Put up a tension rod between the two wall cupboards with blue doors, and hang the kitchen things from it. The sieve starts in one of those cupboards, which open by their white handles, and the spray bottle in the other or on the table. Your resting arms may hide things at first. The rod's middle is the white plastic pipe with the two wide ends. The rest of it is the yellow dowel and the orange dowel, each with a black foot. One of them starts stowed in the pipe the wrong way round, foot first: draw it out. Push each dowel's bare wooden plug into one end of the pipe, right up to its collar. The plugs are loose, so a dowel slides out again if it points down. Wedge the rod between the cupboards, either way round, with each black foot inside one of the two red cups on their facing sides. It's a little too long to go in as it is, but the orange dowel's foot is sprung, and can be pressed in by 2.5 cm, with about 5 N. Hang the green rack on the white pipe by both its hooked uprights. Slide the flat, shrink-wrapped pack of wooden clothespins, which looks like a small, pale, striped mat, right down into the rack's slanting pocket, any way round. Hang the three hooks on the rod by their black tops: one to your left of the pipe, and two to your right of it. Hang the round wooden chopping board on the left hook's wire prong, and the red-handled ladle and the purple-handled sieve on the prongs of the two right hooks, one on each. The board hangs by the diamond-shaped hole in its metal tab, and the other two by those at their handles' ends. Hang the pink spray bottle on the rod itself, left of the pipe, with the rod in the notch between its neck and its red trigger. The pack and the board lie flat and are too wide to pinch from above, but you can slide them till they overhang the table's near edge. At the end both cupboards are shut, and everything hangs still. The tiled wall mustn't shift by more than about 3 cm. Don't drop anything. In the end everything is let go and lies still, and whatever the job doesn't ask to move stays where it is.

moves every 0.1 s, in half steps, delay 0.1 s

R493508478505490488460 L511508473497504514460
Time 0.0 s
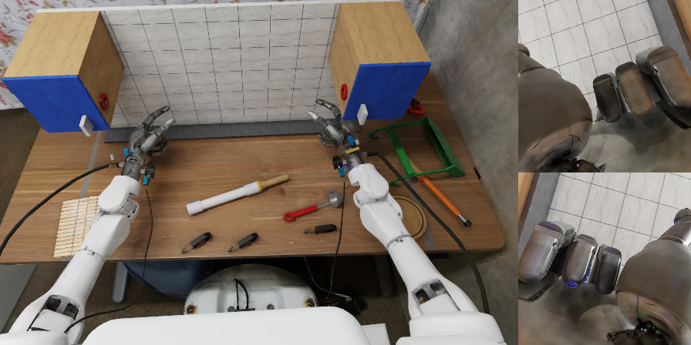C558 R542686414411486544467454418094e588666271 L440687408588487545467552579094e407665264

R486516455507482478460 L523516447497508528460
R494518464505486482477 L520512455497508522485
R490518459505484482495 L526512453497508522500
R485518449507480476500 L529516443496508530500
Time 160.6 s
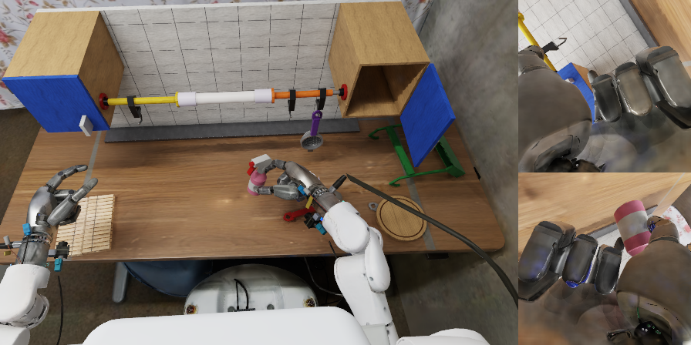C558 R502684352416554507476475406037e565673224 L406670348577514562439542567066e390637199

R464468506497480528490 L571534512484514467500
R465458514496482530490e498512548 L572532510484516467500
R483476515499490518490e502506532 L548516504491510482500
R485476513499490516490 L548512502493510482500
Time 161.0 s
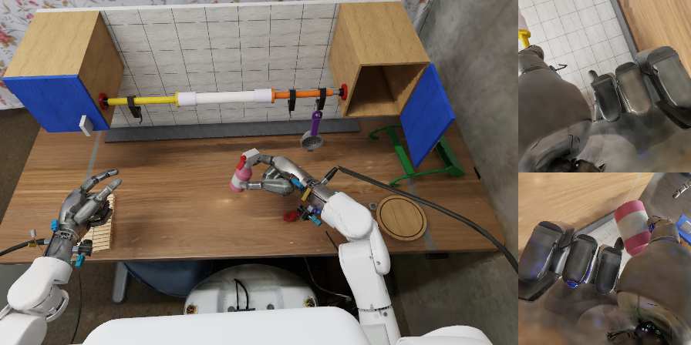C558 R493676352407536493496470405037e564675232 L419676350585502553458562566066e389641204

R475466513497486524490 L564512503491514474500
R481470515499490520490 L554512503493512482500
R495490510500498508490 L552512503491510482500
L564512501489514473500
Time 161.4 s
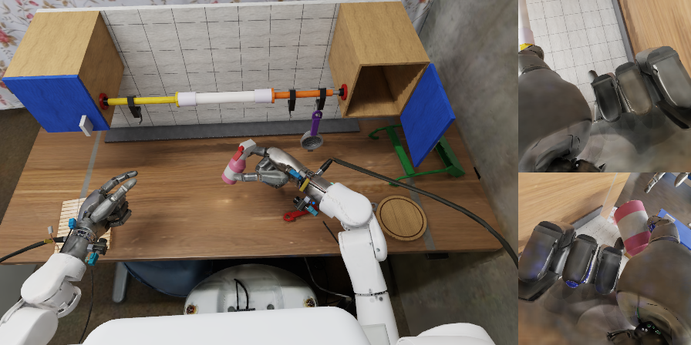C558 R490672354404525486505469405037e563676237 L428678350588492548471570565066e389643206

L558510499493514480500
L554512501493512482500
L564514503489514475500
L554510501491512480500
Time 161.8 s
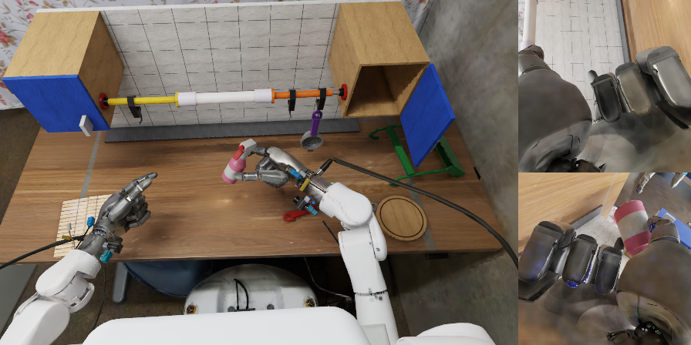C558 R490672354404524487505469405037e562676237 L441680351589478539492578562066e390647210

L554510501491512478500
L564512501489516471500
L572512500490520467500
L566510501490520467500
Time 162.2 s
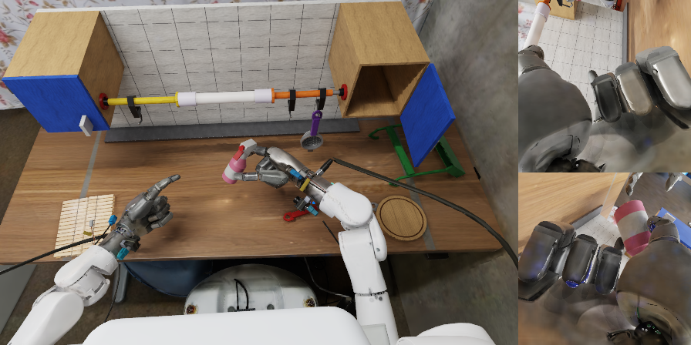C558 R490672354404524487505469405037e562676237 L453681351587463531514581557066e392652216

L560508501490520467500
L556506501492520468500
L552506501494520468500
L550506499492522468500
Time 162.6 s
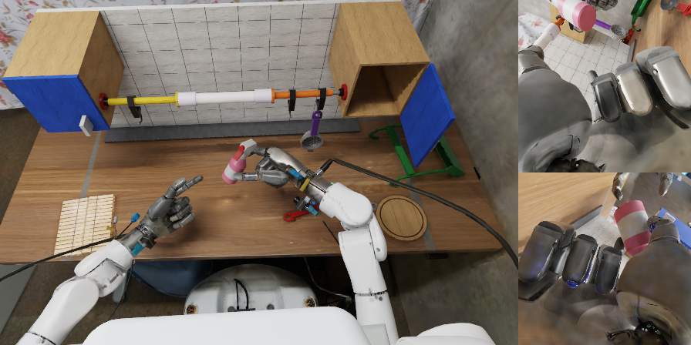C558 R490672354404524487505469405037e562676237 L464681351580444522541577549066e395658224

L548506498492522468500
L548506500492520468500
L544506500492518470500
L538506500493516476500
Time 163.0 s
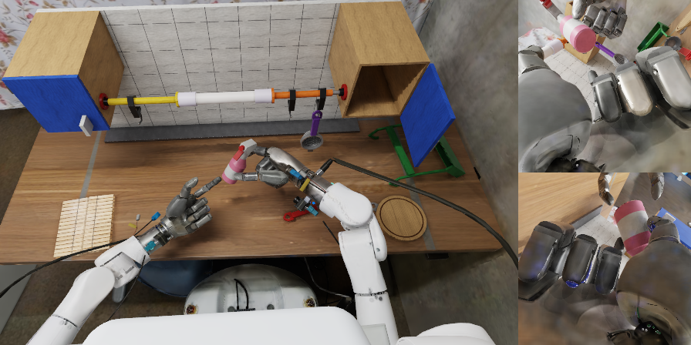C558 R490672354404524487505469405037e562676237 L472681350569429515562568539066e399663231

L530504502495514480500
L518504501497508488500
L516504501498506492500
L516502499499506490500
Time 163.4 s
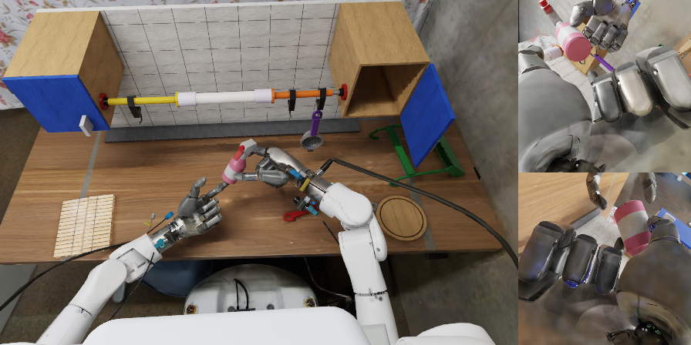C558 R490672354404524487505469405037e562676237 L477682351561421512573561532066e403666237

L518502499497506488500
L516504499497508490500
L518502499497508490500
L516502499497506490500
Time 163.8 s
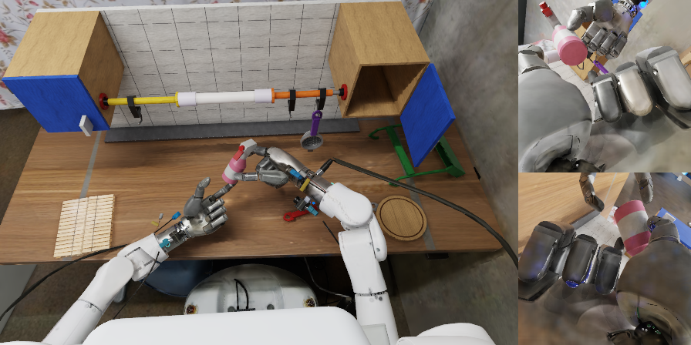C558 R490672354404524487505469405037e562676237 L480681351554417510579555527066e406668241

L512502497498504494500
L504504498
hold
hold
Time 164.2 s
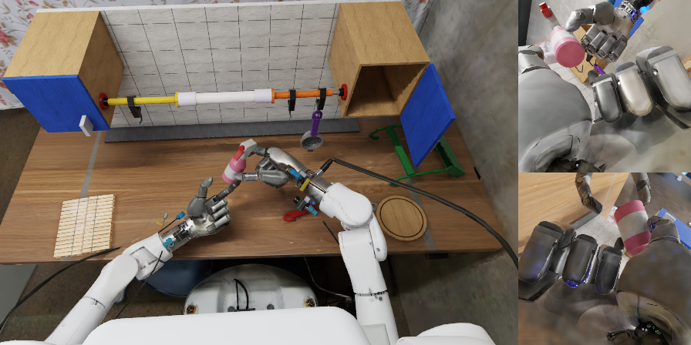C558 R490672354404524487505469405037e562676237 L482682351552415510581553526066e407668242

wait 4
L514482507504500504500
L525462511505498510500
L523454511508498508500
L516462505506500504500
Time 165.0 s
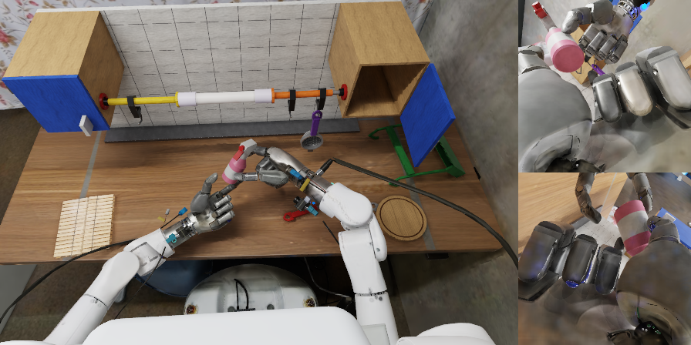C558 R490672354404524487505469405037e562676237 L486677352556418508578556527066e407668242

L512480503
L508484500
L504490500
L500496500
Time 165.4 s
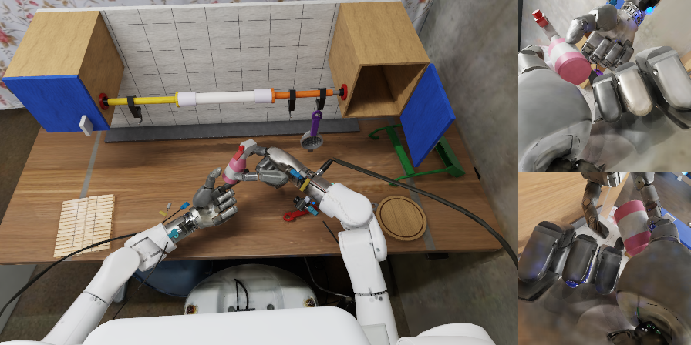C558 R490672354404524487505469405037e562676237 L487674353557418507578557528066e406668242

L500500500500500500460
L500500500500500500460
L498500500500500500460
L500500500500500500466
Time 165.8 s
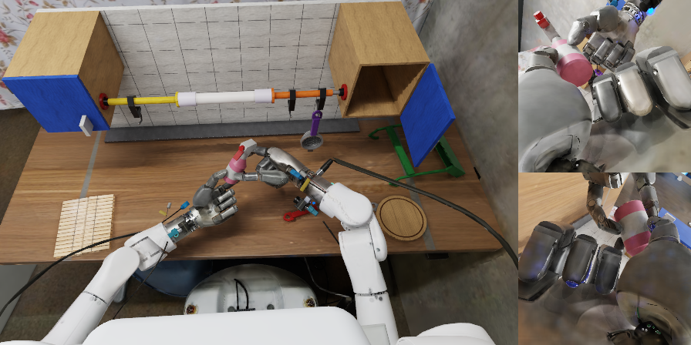C558 R490672354404524487505468405037e562676237 L487673353557418507578557528037e406668242

L500500500500500500466
L500500500500500500466
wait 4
R500500500500500500527
R500500500500500500527
R500500500500500500524
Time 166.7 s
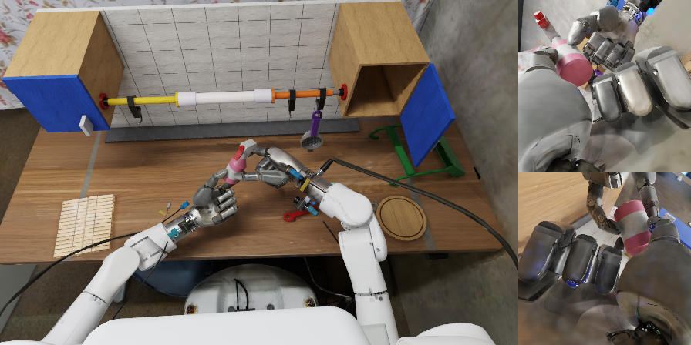C558 R490672354404524487505468405046e562676237 L487674353557418507578557528037e406668242

R500500502500500498505
hold
hold
hold
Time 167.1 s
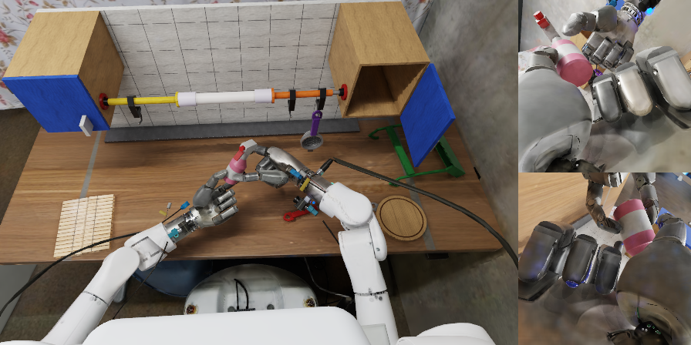C558 R490672354404524487505468405058e563676237 L487674353557418507578557528037e406668242

R522494503
R538490504
R546490510
R528496507
R524496507
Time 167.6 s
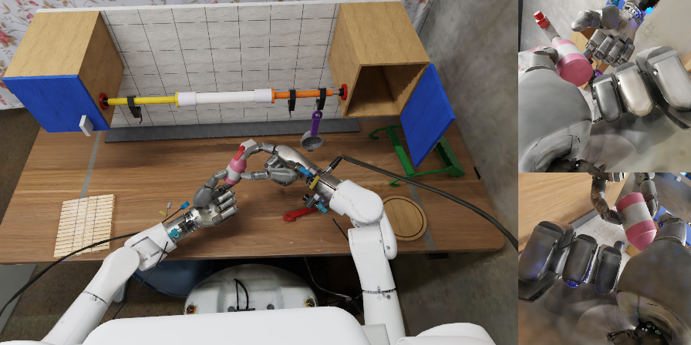C558 R496670355404525486505468405058e565676238 L487674353557418507578557528037e406668242

R522494503
R524496505
R520496505
R518496505
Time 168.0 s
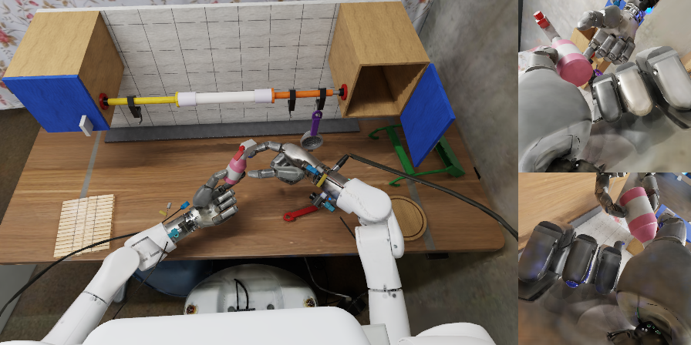C558 R499669355404525486505468405058e566676238 L487674353557418507578557528037e406668242

R518496505
R518498503
R516498503
R510500503
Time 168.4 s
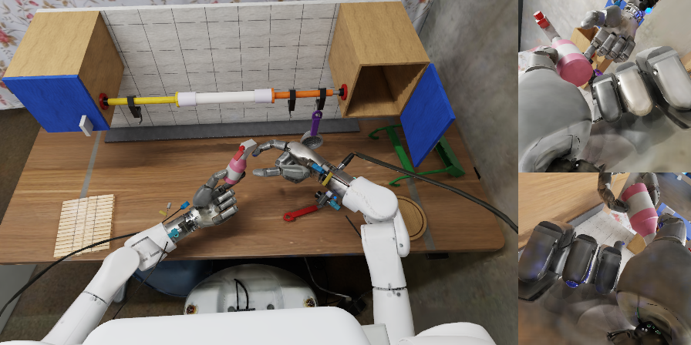C558 R502668356404525486505468405058e567676239 L487674353557418507578557528037e406668242

R506500502
hold
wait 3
R523498483508502496500 L474512509498494500490
R546494464518504493500 L447524517498490498490
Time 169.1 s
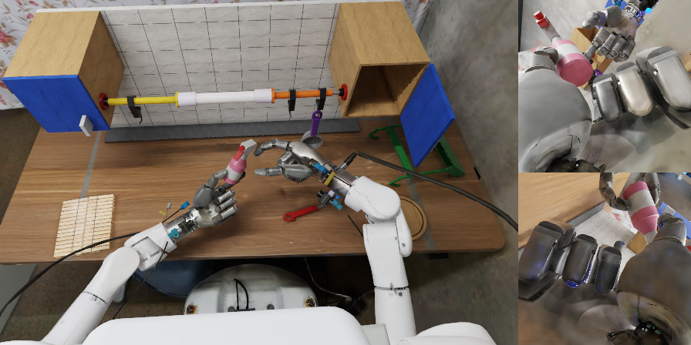C558 R504668355404525487505470405058e568675238 L487674353557418507578556528037e406668242

R560496455521506489500 L433532523498488498490
R539502472512504493500 L457522514498492500490
R537500476512506493500 L457520516496492500490
R548494468518506491500 L445526521496490498490
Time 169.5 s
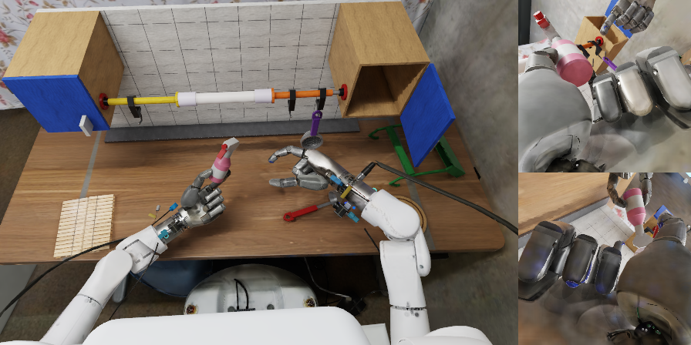C558 R513666348406532493501483402058e571673227 L476678357555417512577555533037e406668242

R560496461521506489500 L433534527496486498490
R539500476512504493500 L457520518498492500490
R539500482512506493500 L461514524496490498490
R547494478518506491500 L450514537492486496490
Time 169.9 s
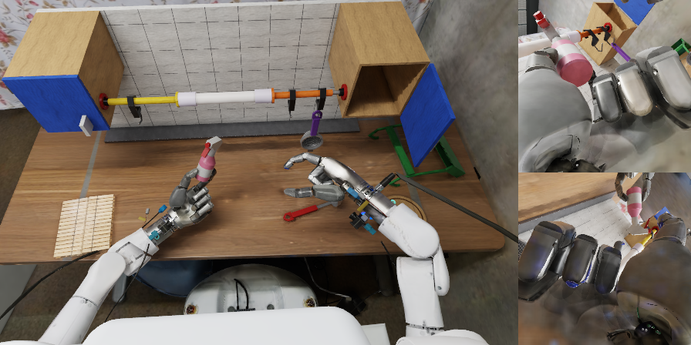C558 R521666343407538500498493400058e572671221 L467682360553417518575555536037e406668242

R559496475521506489500 L440520545490482495490
R539500486512504495500 L463512528496490498490
R539500488512506495500 L472508537492488498490
R549496484518506491500e515486477 L469506554488482495490
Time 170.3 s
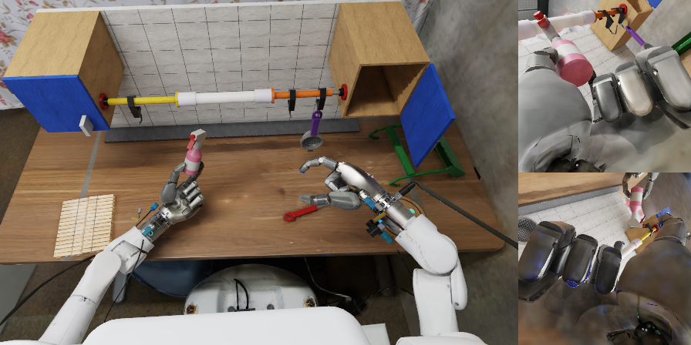C558 R530664339410543508495507400058e574668215 L458686368548417529572556541037e408669244

R559498483521508489500e519484477 L465502560486480493490
R561500485521508489500 L473498565486480493490
R563498487521506489500 L480494569484480495490
R559496491521506489500 L489486564486484493490
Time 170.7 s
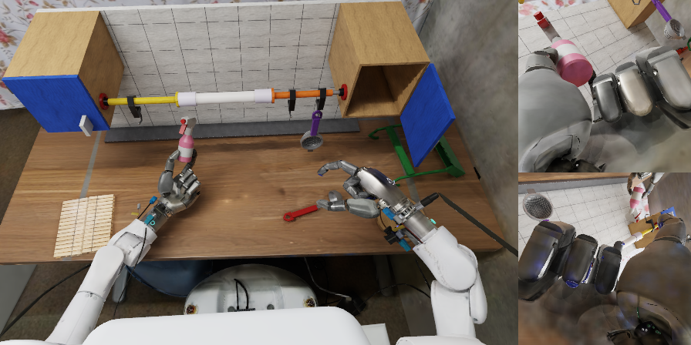C558 R541662336414547519492524403058e577666212 L452688382538420545568558545037e413671245

R560496493523508489500 L485474563490480495490
R564494495525508487500 L481470565492474498490
R558496499521508489500 L483468555496478498490
R558494503520508491500 L488448533504480500490e522506505
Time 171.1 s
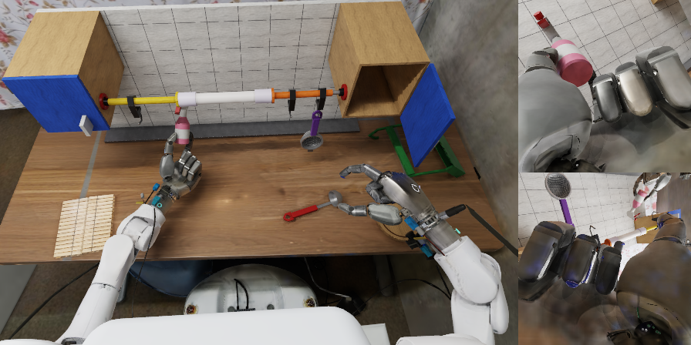C558 R551661334418550529490538408058e578666213 L450684392530422555563559550037e418673247

R560492505523506489500 L487432521512476503490
R556492507521506489500 L497434512514480503490
R554492511520506491500 L504440500514484503490
R551494515520506491500 L502436492516486505490
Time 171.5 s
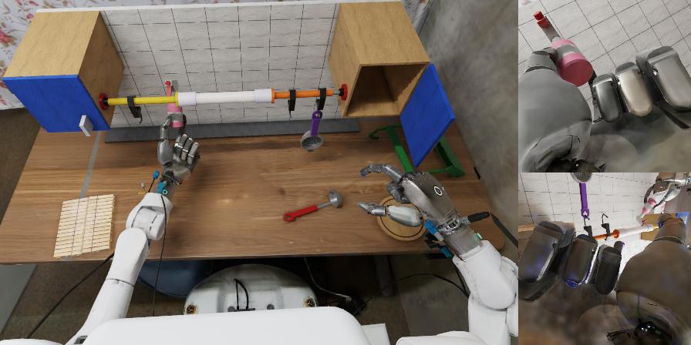C558 R561660335423550539491552415058e580667217 L447673397522419554554556563037e424674247

R547494516518506491500 L505438490516488505490
R537492514514506495500 L505452490512490503490
R533492514512504495500 L504476494506496500490
R531494514512504495500e519500523 L504492498
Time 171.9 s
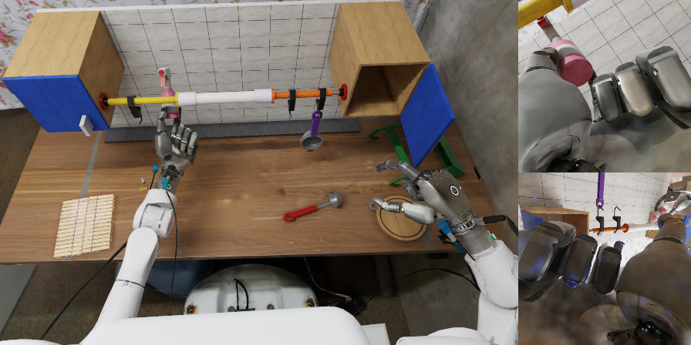C558 R569659337427550548491562422058e582669224 L447662396520415548547551572037e428675246

R527494513512504497500e519498519
R522496509508502496500
R518498507506502496500
R516496507506502496500
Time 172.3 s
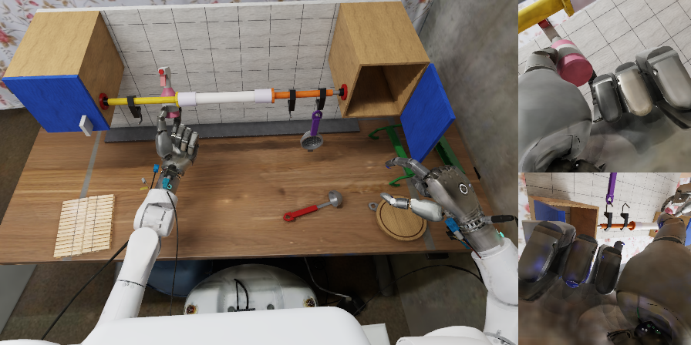C558 R574658339430548552492567427058e585669228 L447662395520414548547551572037e428675246

R516496507506502498500
R516496507506502498500
R514496507506502498500
R508498504e512494503
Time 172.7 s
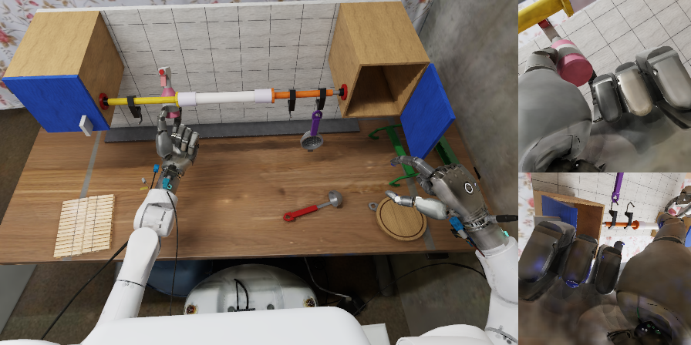C558 R577658341432548555492571430058e585669230 L447662395520414548547551572037e428675246

Re512494497
hold
hold
hold
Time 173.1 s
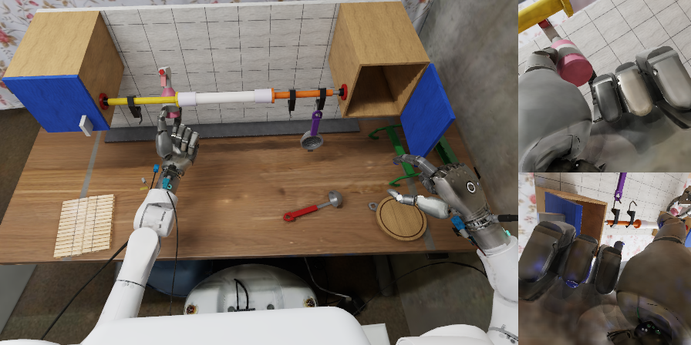C558 R578658341432547556492571430058e586669231 L447662395520414548547551572037e428675246

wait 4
L502498492512498501490
L503496484524498503490
L503510484518498501490
L501516484512498501490
L501514482510500501490
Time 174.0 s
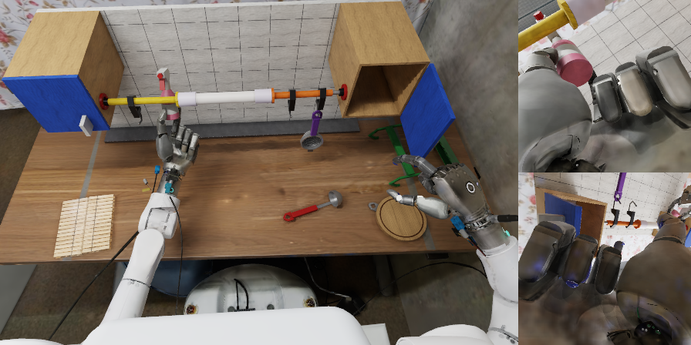C558 R578658341432547556492571430058e586669231 L448660391521409535545540579037e430675248

L501514482510500501490
L499510490
L500514494504500500490
L500514494506500500490
